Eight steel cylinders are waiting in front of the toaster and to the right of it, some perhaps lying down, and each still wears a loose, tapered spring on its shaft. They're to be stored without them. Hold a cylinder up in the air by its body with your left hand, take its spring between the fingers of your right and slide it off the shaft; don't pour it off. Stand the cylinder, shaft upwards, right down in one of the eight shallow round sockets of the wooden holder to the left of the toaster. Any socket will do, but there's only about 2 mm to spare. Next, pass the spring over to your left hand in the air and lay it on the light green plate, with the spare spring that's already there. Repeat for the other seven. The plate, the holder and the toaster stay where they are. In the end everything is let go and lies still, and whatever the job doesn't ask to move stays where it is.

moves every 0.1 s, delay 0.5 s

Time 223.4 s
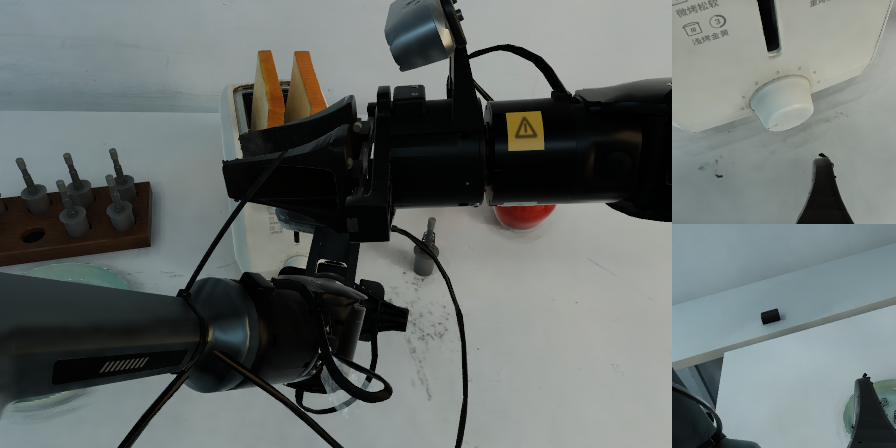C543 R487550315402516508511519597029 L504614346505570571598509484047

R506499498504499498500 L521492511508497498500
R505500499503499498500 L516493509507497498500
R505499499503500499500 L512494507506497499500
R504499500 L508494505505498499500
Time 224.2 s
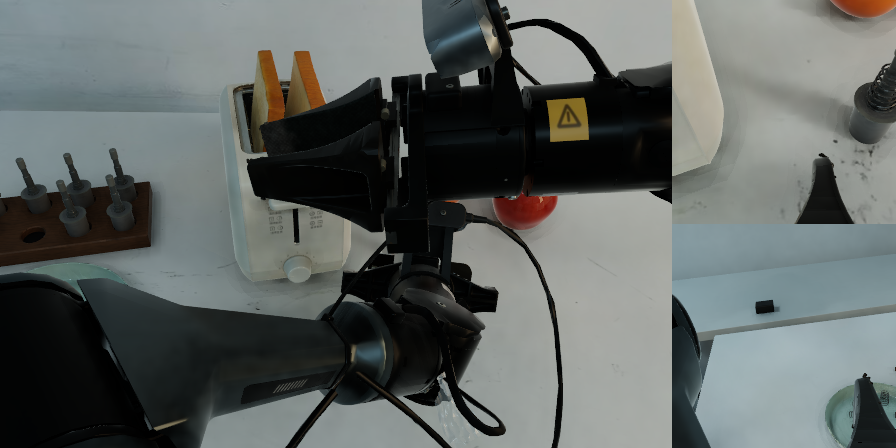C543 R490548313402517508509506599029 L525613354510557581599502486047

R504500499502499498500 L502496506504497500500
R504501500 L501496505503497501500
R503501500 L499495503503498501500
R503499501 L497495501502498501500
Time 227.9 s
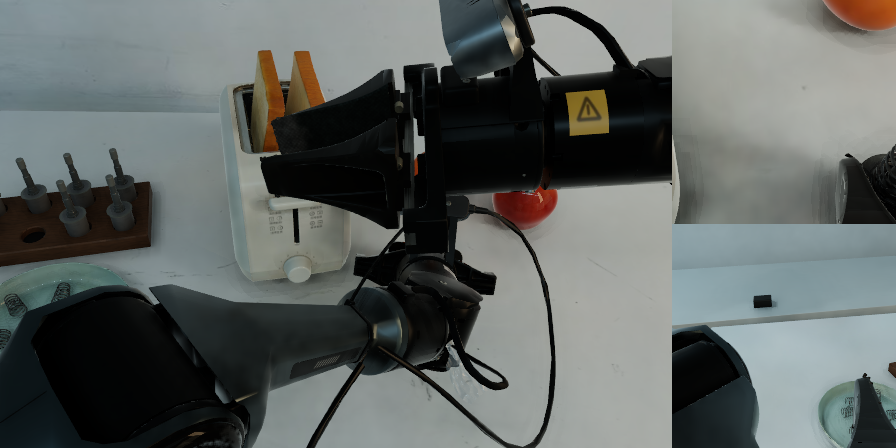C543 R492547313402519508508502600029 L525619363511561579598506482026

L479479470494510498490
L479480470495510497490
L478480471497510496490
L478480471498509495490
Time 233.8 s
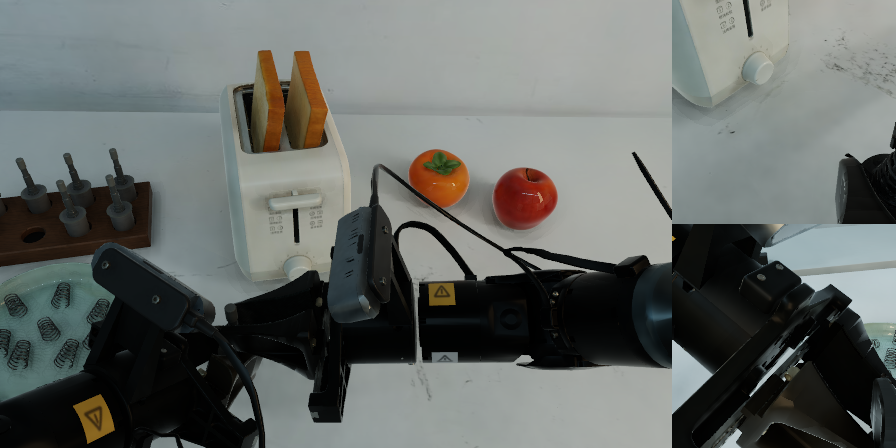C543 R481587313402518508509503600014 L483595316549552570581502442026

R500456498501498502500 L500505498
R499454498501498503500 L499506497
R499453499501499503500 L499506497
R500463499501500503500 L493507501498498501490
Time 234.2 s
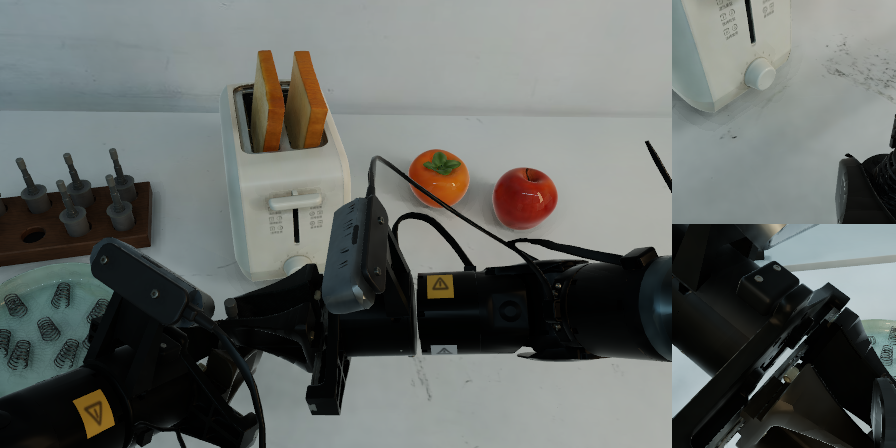C543 R481585314403522509510503599014 L484594317549550571582502442026

R501480499 L486507506498495501490
R499493501497501501500 L473507511498491501490
R496497502495501501500 L464507515498487501490
R493498505491502502500 L461509515498486501490
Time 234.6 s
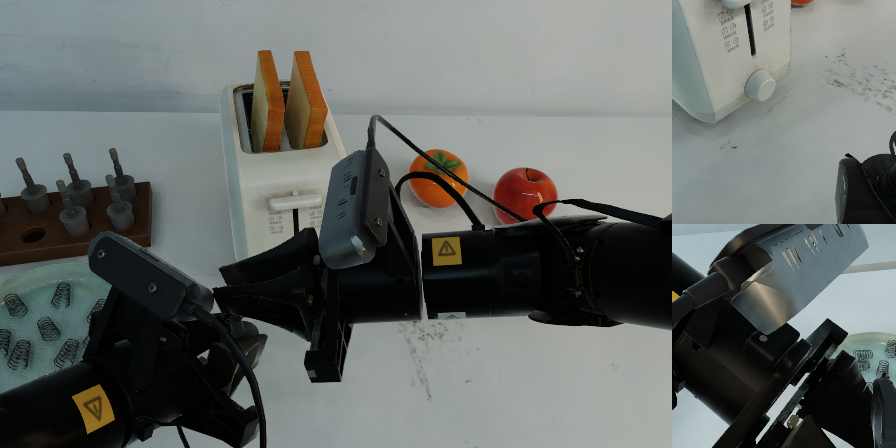C543 R481572314402521508509503600014 L484593316550550571581502442026

R491501508489503502500 L462508513498487501490
R490503510486505502500 L463508518498486501490
R489502512484505503500 L464507523498486500490
R489502512483506503500 L465507528498486501490
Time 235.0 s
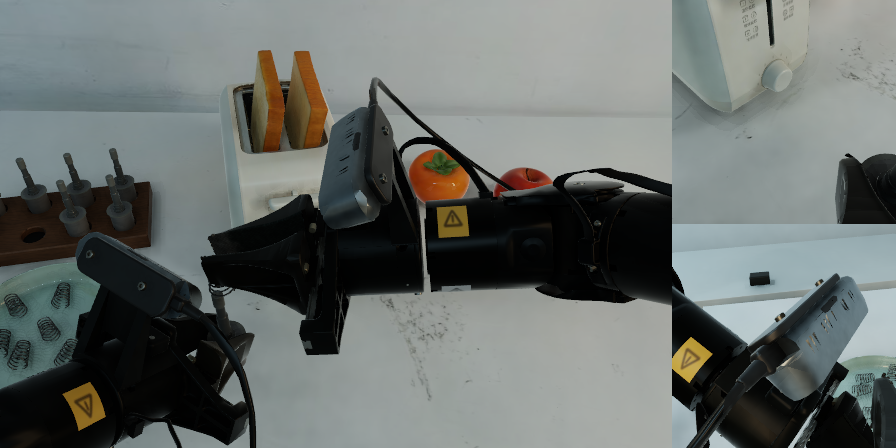C543 R480569314402520507508505600014 L478595319544551574585502448026

R489502512483506503500 L466505532499486500490
R489503512483505503500 L467503533500487500490
R489503512483505503500 L467502533501487500490
R490504512483505503500 L466501532501488500490
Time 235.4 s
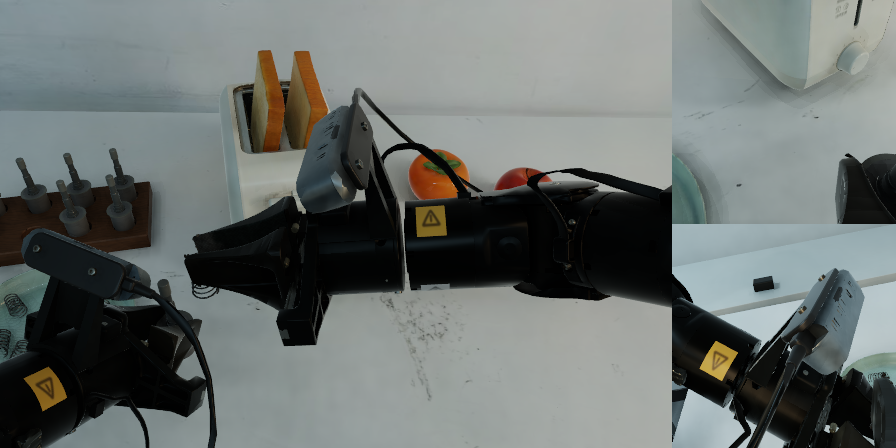C543 R476571315402520507511518598014 L466598324531554578592502461026

R491504512483505503500 L466501532501488500490
R492505511483505503500 L464501532500488499490
R493506511483505503500 L464500531500489499490
R492506511483505503500 L464500530500489499490
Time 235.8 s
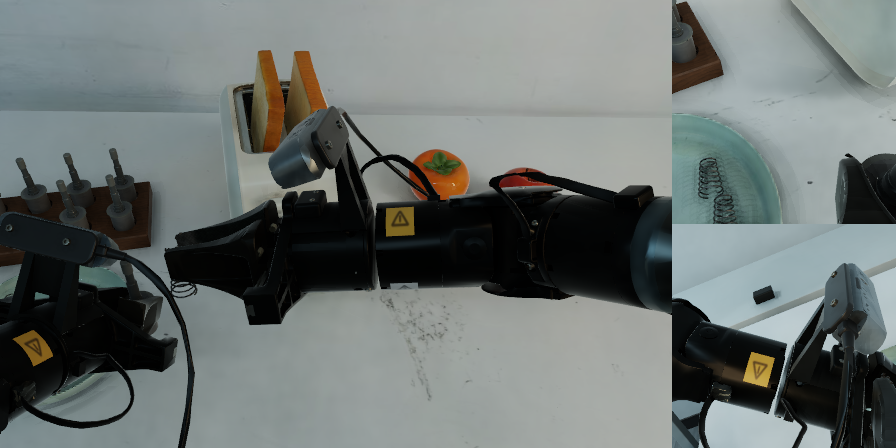C543 R472573317402519508514536592014 L456601333519557580597502475026

R492506511483505504500 L464502529500489500490
R491505512483505504500 L464503528499490500490
R490505512483505504500 L463503528499490500490
R489505512483505503500 L463502529499490500490
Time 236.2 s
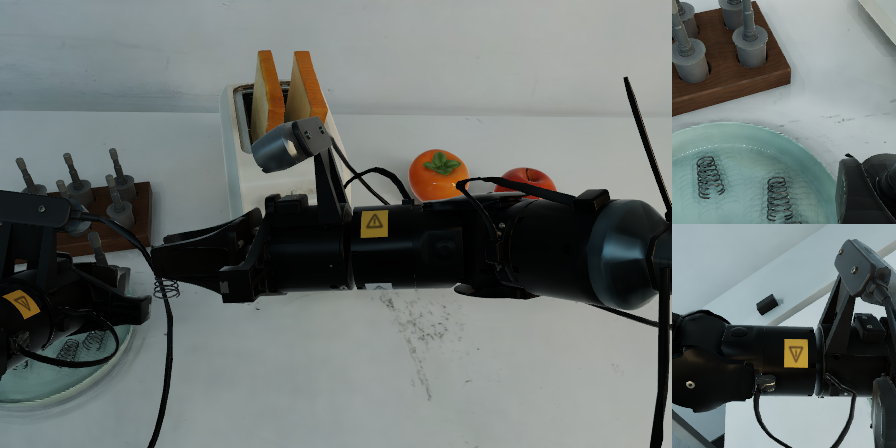C543 R469576320402519509517553583013 L445602343509558581599502488026

R488505512483505503500 L464501529499491500490
R487505512483505503500 L464501530499491500490
R487504512484506504500 L464502529499491499490
R492501510489505503500 L474502519499494500490
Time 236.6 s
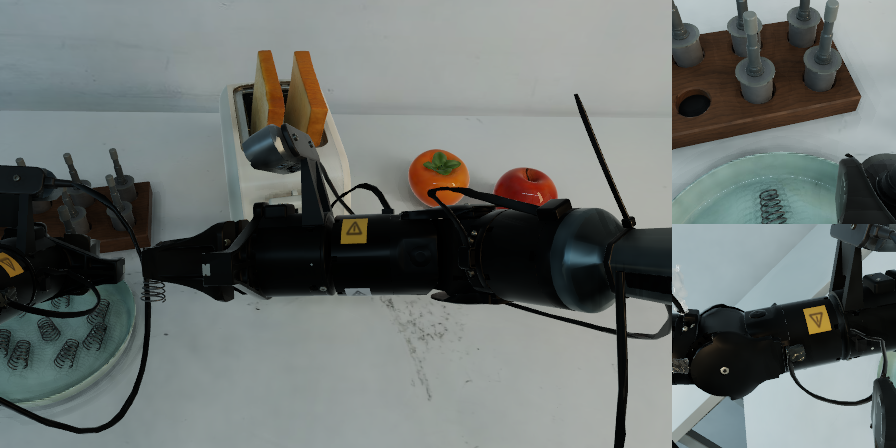C543 R465579322402518509519568571013 L434604352500559581600502499026

R493500509491504503500 L477503517499495499490
R493499509492504502500 L478504516499495500490
R493499508492504502500 L478504517500495499490
R496499507494503502500 L482502512500496500490
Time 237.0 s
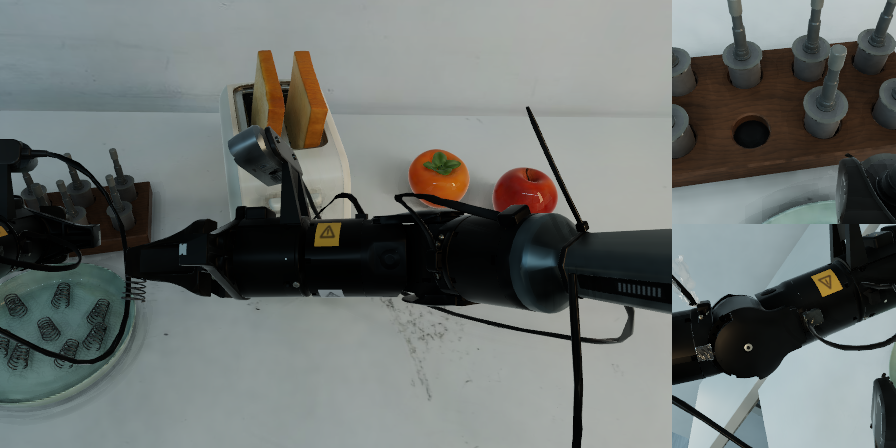C543 R461582325402517511520580556013 L424605362493560580600502507026

R497499506495502502500 L485502510500497500490
R498498506496502502500 L487502510501497500490
R498497506496502502500 L487503509501497500490
R498496506497502502500 L487502508
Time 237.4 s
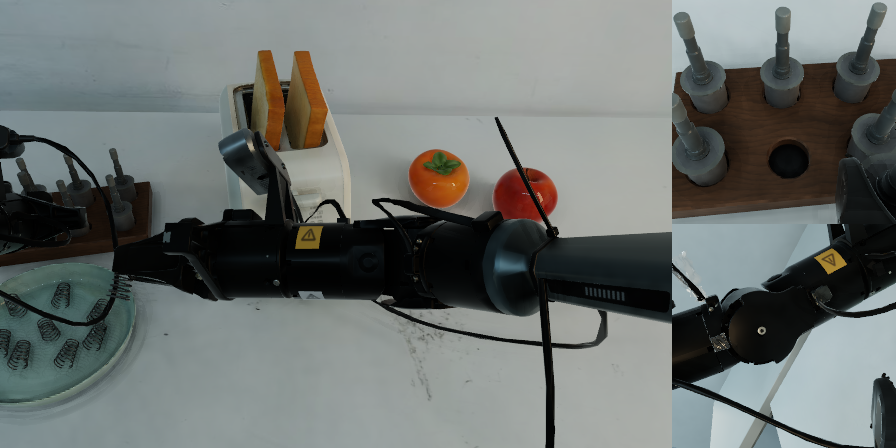C543 R458583326402517512521585547013 L418607367489561579599503512026

R498497505497502502500 L488501508501497499490
R498497505497502501500 L488499509502497499490
R498497505497503501500 L489499508
R499497505497502501500 L489499507
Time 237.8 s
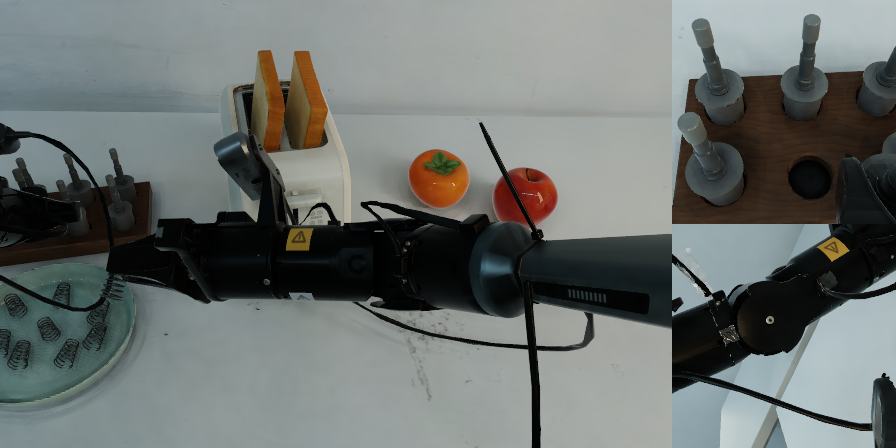C543 R457584327402517513521588543013 L415609370488562578599502513026

R500497505 L491498505
R501496504 L493497503
R501496504 L494496502
R502496504 L494495502
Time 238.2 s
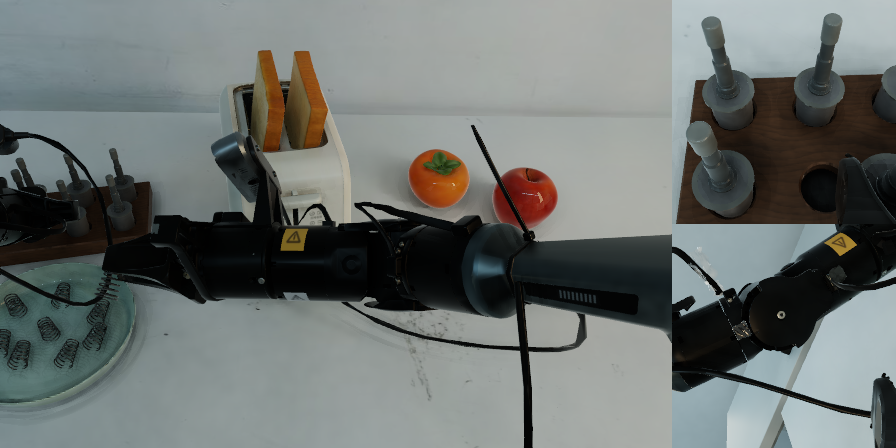C543 R456585328402517513521589540013 L413611372487562577599502515026

R502496504 L494495502
R502497503 L494496502
R501497503 L495496502
R501497502 L497497502
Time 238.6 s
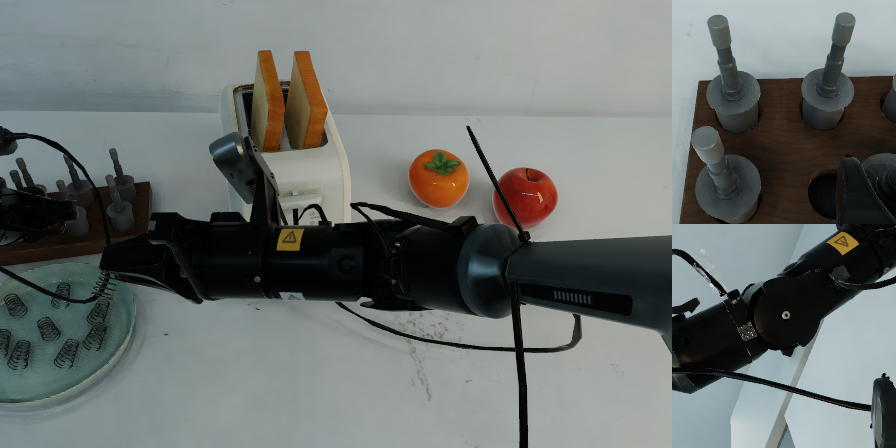C543 R455585328402517513521590538013 L413611373487562577599502516026

R501498501 L498498502
hold
hold
hold
hold
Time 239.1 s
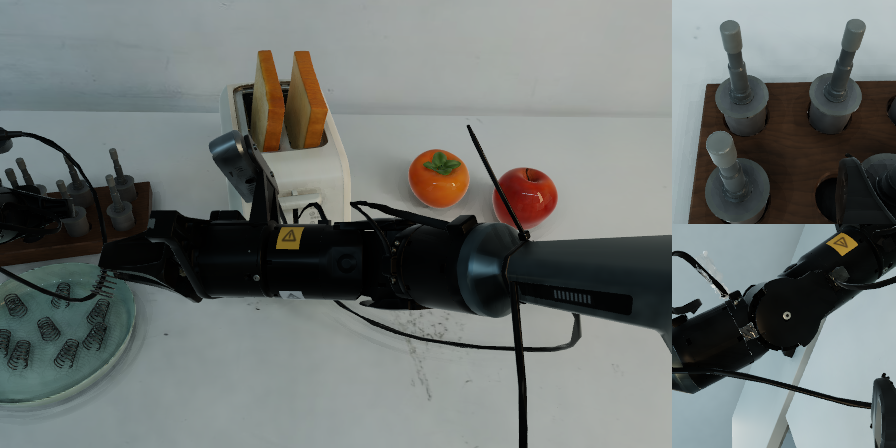C543 R455584328402516513520590538013 L411611373486561578599501517026

L497505501499500500490
L493509502
L494508501
L495509501499499500490
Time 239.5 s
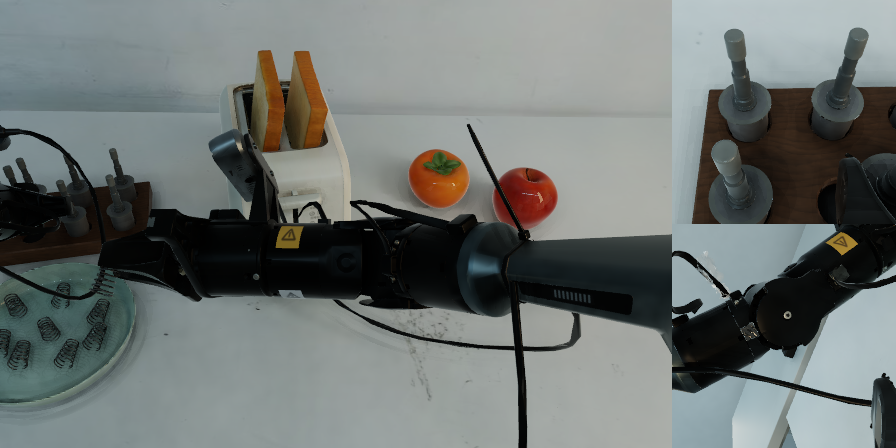C543 R455584328402516514520590538013 L411610374486561578599501517026

L497508501
L498506501
L498506501
L499506501
L499505502
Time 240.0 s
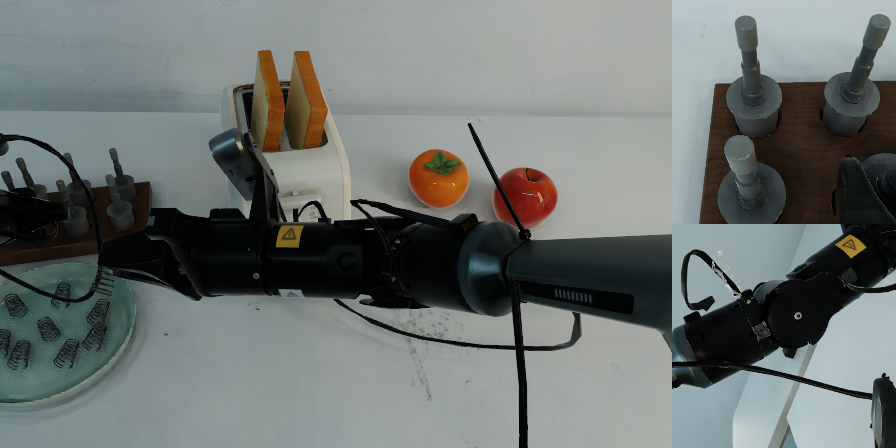C543 R455584328402516514520590538013 L409613374486562577599502517026

L499504502
L499503502
L499504502
L499506502
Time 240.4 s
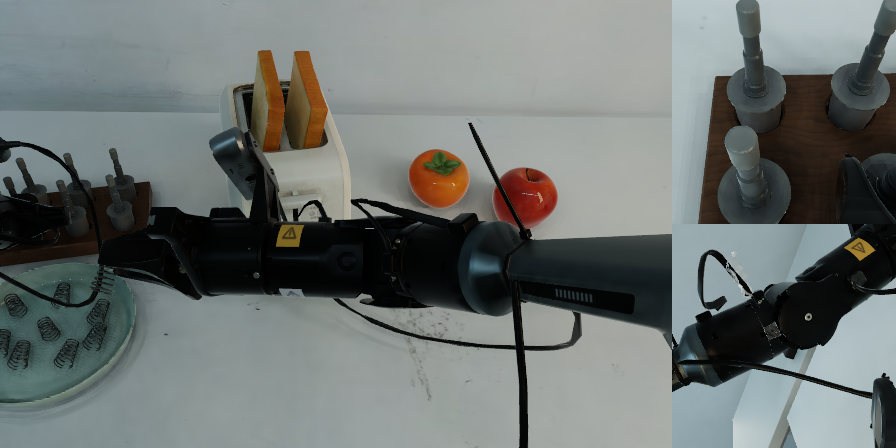C543 R455584328402516514520590538013 L409615374486562577599502517026

L499508501
L500506500
L500505499
L500502499
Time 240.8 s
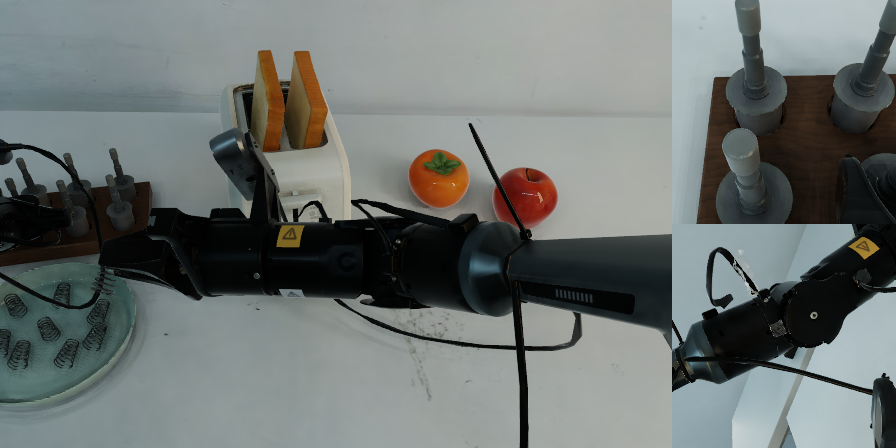C543 R455584328402516514520590538013 L409616375486561578599502517026

L500502499
L500502499
L500502499
L500502499
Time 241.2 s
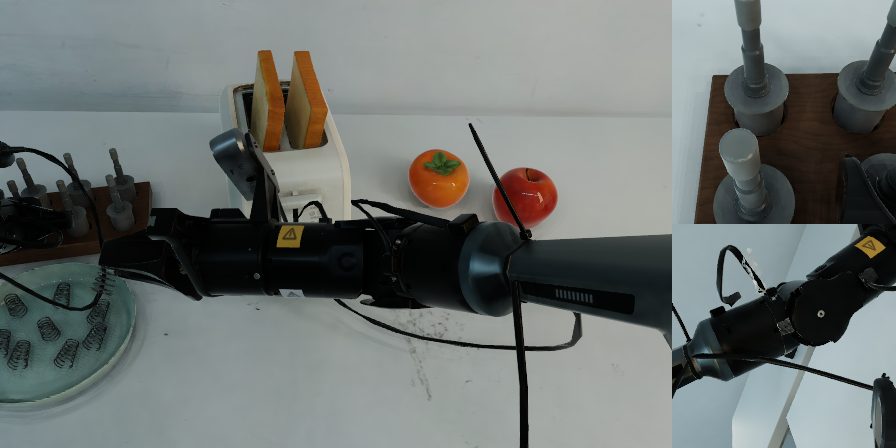C543 R455584328402516514520590538013 L408617376486561578599502517026

L500502499
L500502499
L501502499
hold
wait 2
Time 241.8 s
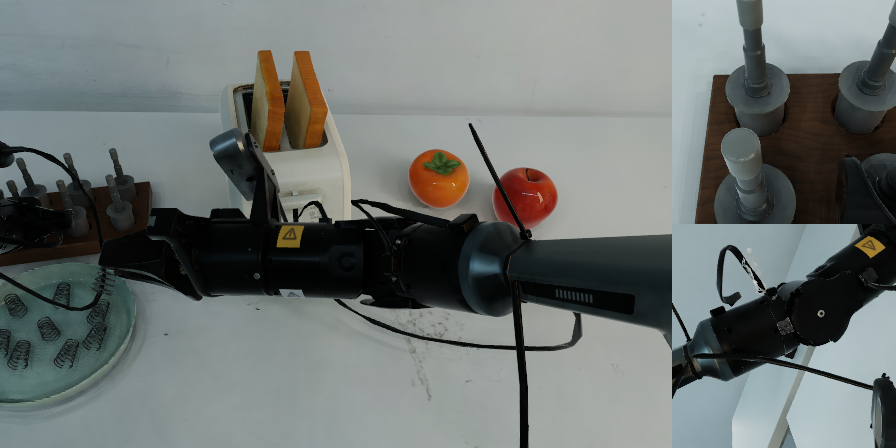C543 R455584328402516514520590538013 L408617376485561578598502517026

hold
hold
L500501499500500500514
R499500500 L500501499500500500510
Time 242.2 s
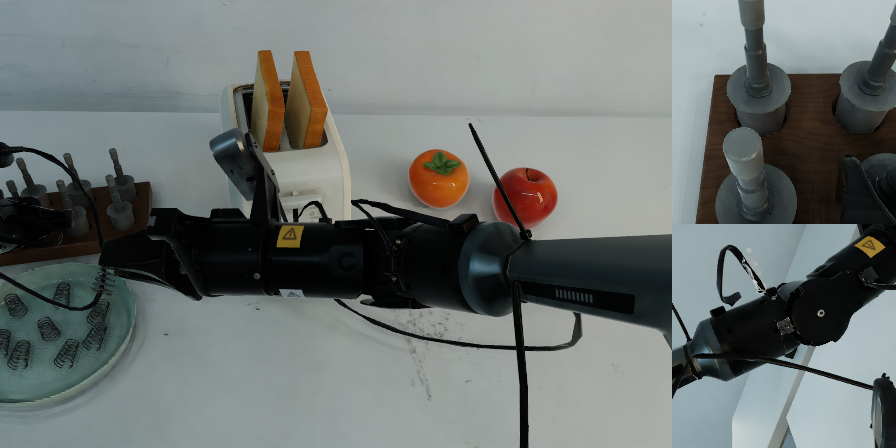C543 R455584328402516514520590538013 L408617376485561578598502517026

L501496493500500500508
L503492485
L507488479
L510482478
L513480474501502500500
L517480470501503500500
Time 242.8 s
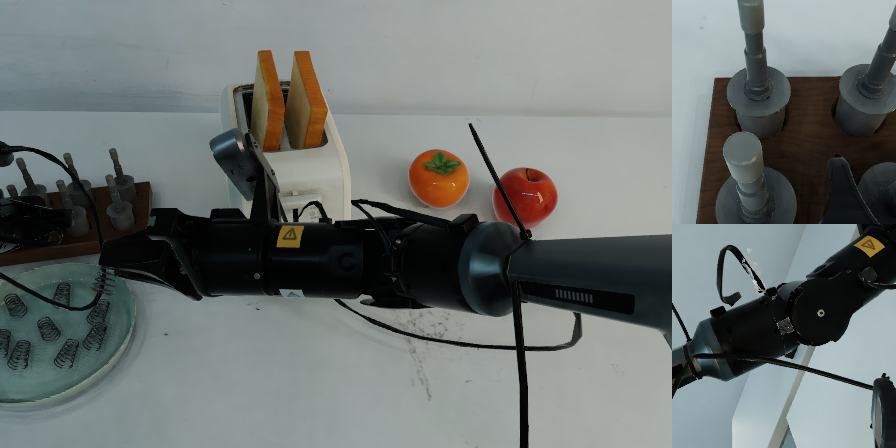C543 R455584328402516514520590538013 L408617376485561578598502517035

L519480466502503499500
L521480466502504500500
L521480466502504500500
L520480466502504501500
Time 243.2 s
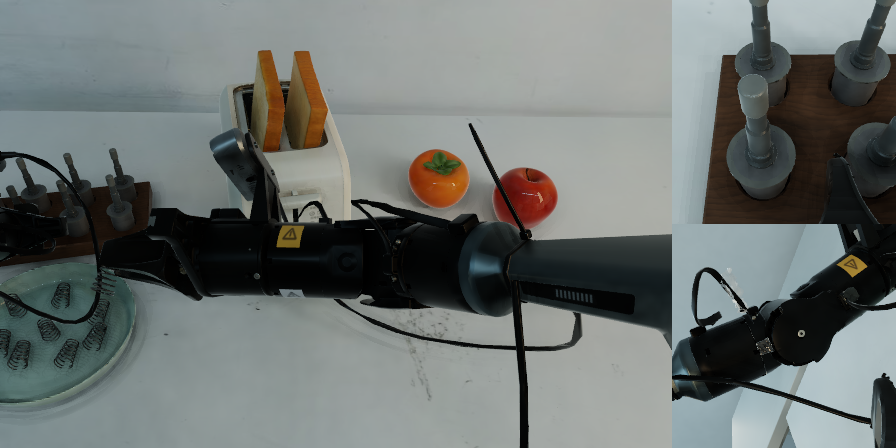C543 R455584328402516514520590538013 L410614368485562577598502518035

L520481466502504501500
L520482465501505501500
L521483465501505501500
L521485464501505501500
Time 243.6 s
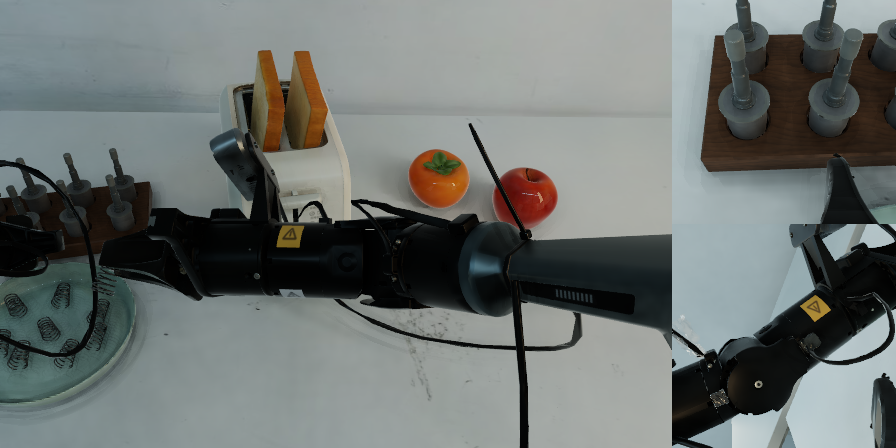C543 R455584328402516514520590538013 L416608357488561578599501515035

L523487464500506501500
L524488464500506500500
L525489465500507500500
L526489465501508500500
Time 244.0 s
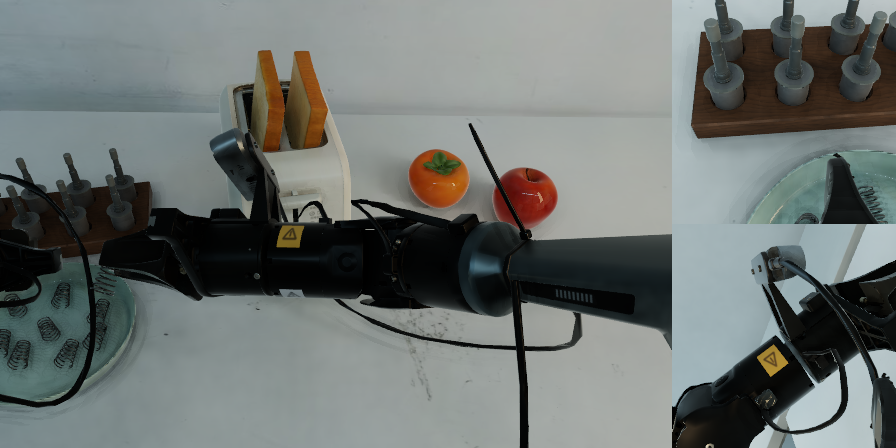C543 R455584328402516514520590538013 L422601346491558581599502510035

L527490466501509500500
L528491466501510500500
L529490468501511500500
L530490469501512500500
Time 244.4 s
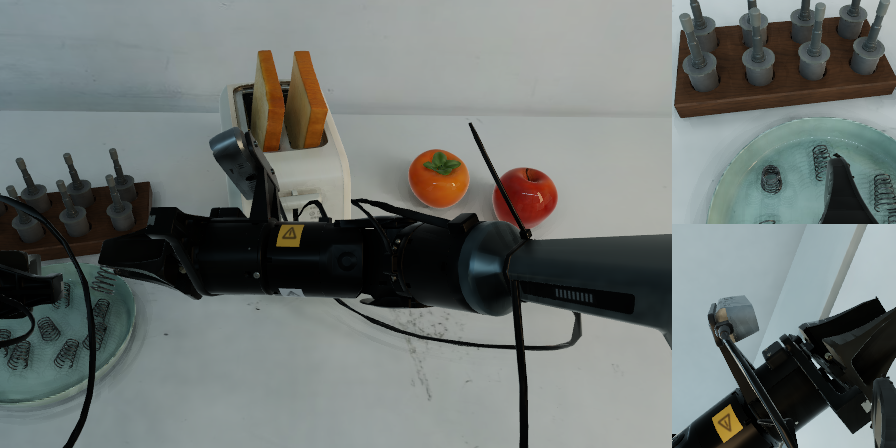C543 R455584328402516514520590538013 L430596335496556583600502504035

L532489473501513500500
L532489478501513500500
L523493485500509500500
L520496492500507500500
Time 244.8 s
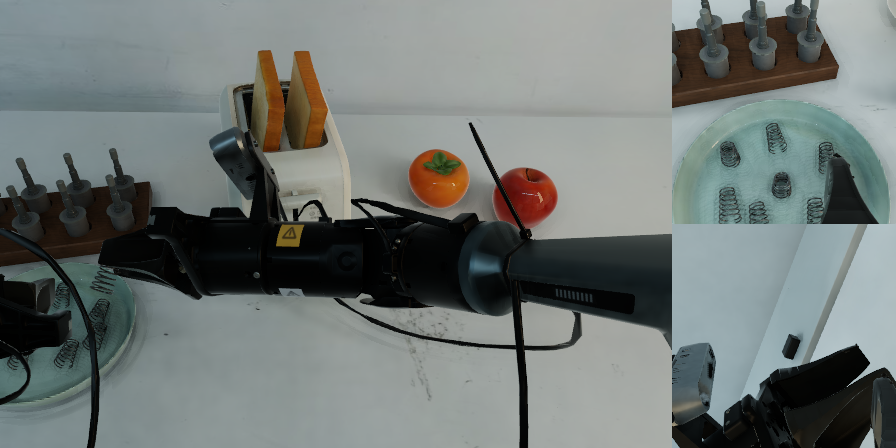C543 R455584328402516514520590538013 L439591325505554584600502493035

L519497498500507500500
L516499505500505500500
L511500511
L507500514
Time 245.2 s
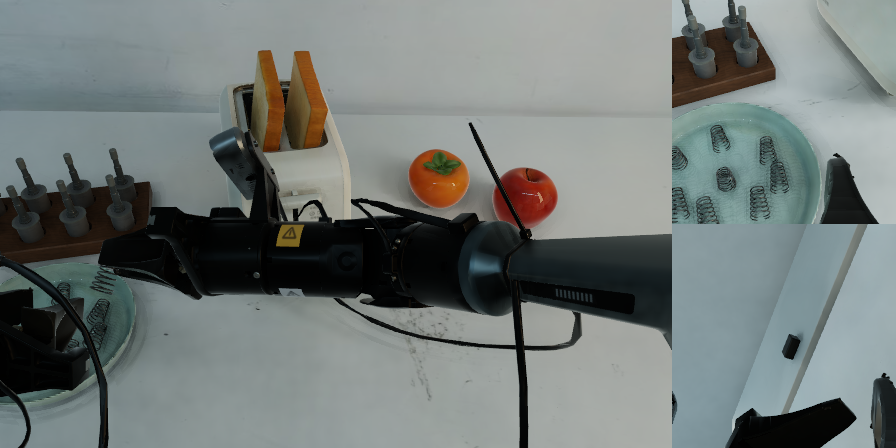C543 R455584328402516514520590538013 L449587318517551584598502479035

L505501512
L505500511
L505500510
L505500510
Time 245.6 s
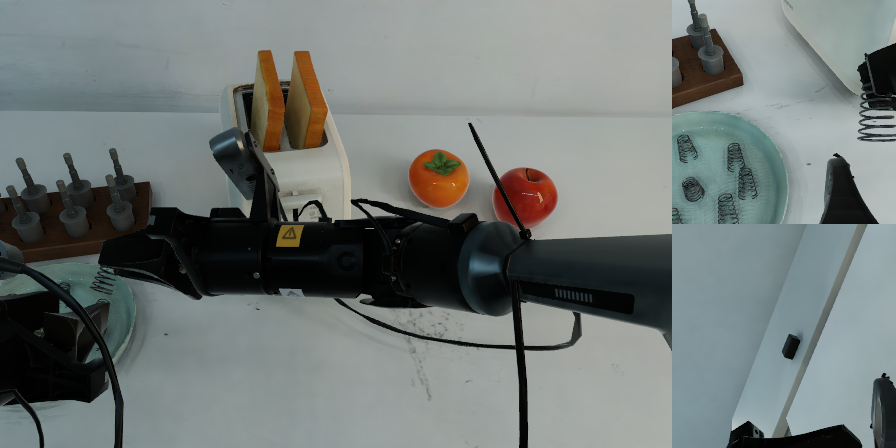C543 R455584328402516514520590538013 L453586319522551583597501474035

L504500509
L503500507
L503499505
L503499504500501500474
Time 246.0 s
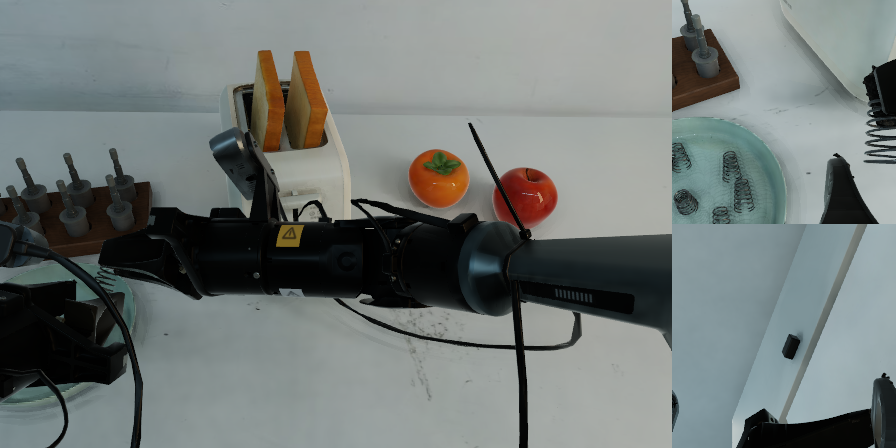C543 R455584328402516514520590538013 L454588322522552583596501474035

L502499503500501500474
L502499502500501500487
L502499501501500500492
L502499501500500500493
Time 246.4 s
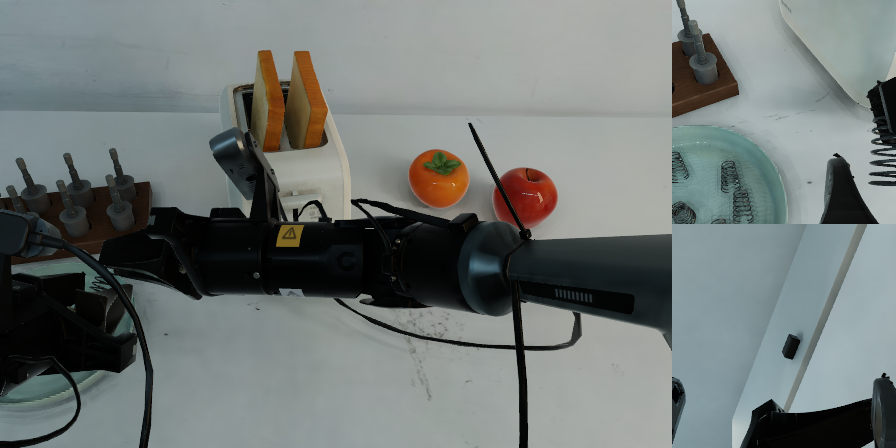C543 R455584328402516514520590538013 L455589324522551583596502474035

L502499501501501501493
R500500500500500500517 L501499501
R500500500500500500517
R500500500500500500510
